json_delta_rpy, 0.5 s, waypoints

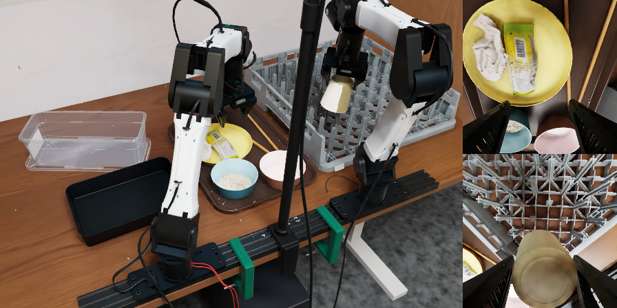R 255 -315 196, 23 -17 -96, -66 -75 -3, 64. L 336 -37 113, 7 -5 -100, 12 -99 6, 64. Camera -550 377 811, 69 -32 -64, -42 -91 0

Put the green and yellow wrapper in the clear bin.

{"right": {"position": {"x": -0.6, "y": -13.1, "z": -0.8}, "rotation": {"roll": -3.6, "pitch": -0.7, "yaw": -2.1}, "grip": 0.65}, "left": {"position": {"x": -11.6, "y": 13.7, "z": -35.8}, "rotation": {"roll": 3.3, "pitch": 4.7, "yaw": 0.0}, "grip": 0.67}}
